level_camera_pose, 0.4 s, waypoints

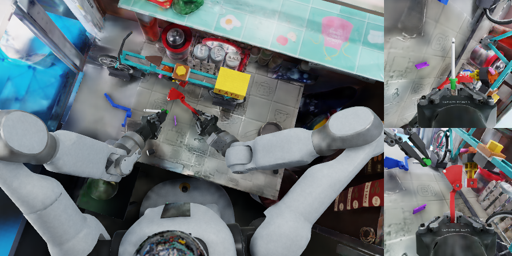R 10 1111 266, -49 55 68, 61 -35 72, 11. L -95 1043 243, 45 60 66, -24 -63 74, 12. Camera 1182, 0 98 18, 100 0 0
R503778316451555568561465572011 L476761311545560566476437574012

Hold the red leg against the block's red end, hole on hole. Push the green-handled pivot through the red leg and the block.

R502778317451554568561465571000 L483756309556539573479421558000
